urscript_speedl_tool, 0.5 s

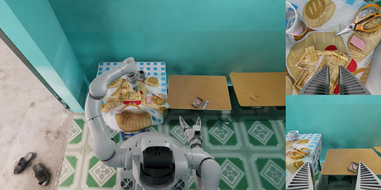R 310 1159 490, 3 36 93, 100 2 -4, 119. L -83 1180 738, 7 100 4, 46 1 -89, 25. Camera 1502, -2 86 51, 100 2 0

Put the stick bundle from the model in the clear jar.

speedl(in_tool([0.000, 0.000, 0.000, 0.00, 0.00, 0.00]), a=5) # right
rq_move(2) # right
speedl(in_tool([-0.020, 0.019, 0.006, -0.02, -0.08, 0.02]), a=5) # left
rq_move(199) # left
